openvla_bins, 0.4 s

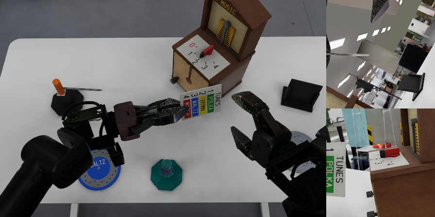R 149 0 689, -46 -52 72, 12 76 63, 94. L 49 -4 716, 97 -24 11, -24 -60 76, 3. Camera 858, -1 -44 -90

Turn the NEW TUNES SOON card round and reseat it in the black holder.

117 118 146 127 126 129 255 128 128 128 128 128 128 0
